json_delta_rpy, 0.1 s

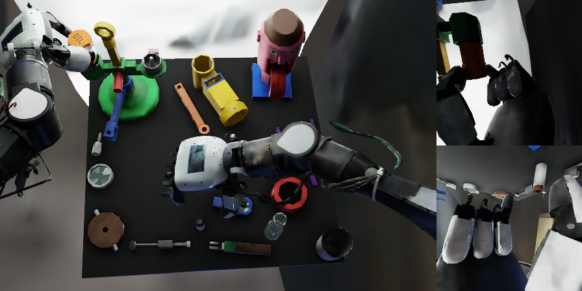R 356 15 61, -68 19 -71, -27 -96 0, 64, tips 40 110 64, 43 21 71, 24 70 -1, 38 69 -17, 50 68 -32. L 619 225 190, 59 -61 -53, 72 69 0, 36, tips 22 -98 77, 22 -34 78, 20 -72 15, 37 -71 4, 53 -69 -8. Camera 150 -3 854, 37 -2 -93, -3 -100 0

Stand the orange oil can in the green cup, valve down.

{"right": {"grip": 0.74}, "left": {"position": {"x": -0.1, "y": -0.6, "z": -1.5}, "grip": 0.00}}
